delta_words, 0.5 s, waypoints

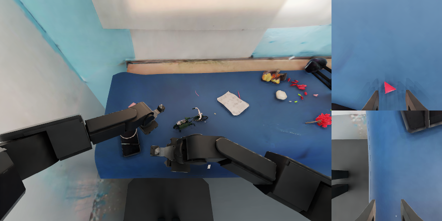R 7 516 94, -47 88 1, 1 -1 100, 26. L -89 606 251, -3 100 5, 68 6 -74, 29. Base. Camera 624, 0 87 50, 100 0 0

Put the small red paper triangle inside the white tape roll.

R right 0 tipaway 0 close 1 L left 1 down 7 away 2 tipaway 0 close 1
